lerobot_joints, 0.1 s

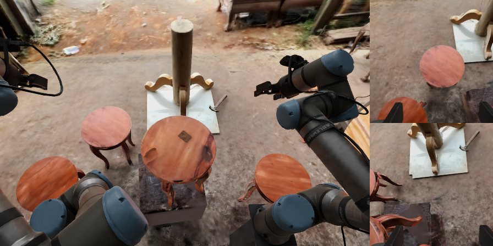R joints -73 -64 -122 -58 102 19, 416 -361 965, 38 30 -87, 5 -95 -31, 88. L joints -45 -53 -109 -86 73 41, 369 463 1074, 48 2 -88, 0 -100 -2, 88. Camera -161 -12 1646, 55 -4 -83, -3 -100 3
{"right_j1.pos": -73.3, "right_j2.pos": -64.0, "right_j3.pos": -121.8, "right_j4.pos": -58.0, "right_j5.pos": 101.6, "right_j6.pos": 19.3, "right_grip.pos": 100, "left_j1.pos": -45.4, "left_j2.pos": -53.5, "left_j3.pos": -108.8, "left_j4.pos": -86.4, "left_j5.pos": 72.9, "left_j6.pos": 41.1, "left_grip.pos": 100}

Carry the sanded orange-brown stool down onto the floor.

{"right_j1.pos": -72.6, "right_j2.pos": -70.6, "right_j3.pos": -129.4, "right_j4.pos": -43.8, "right_j5.pos": 114.7, "right_j6.pos": 22.0, "right_grip.pos": 100, "left_j1.pos": -45.4, "left_j2.pos": -53.5, "left_j3.pos": -108.8, "left_j4.pos": -86.4, "left_j5.pos": 72.9, "left_j6.pos": 41.1, "left_grip.pos": 100}
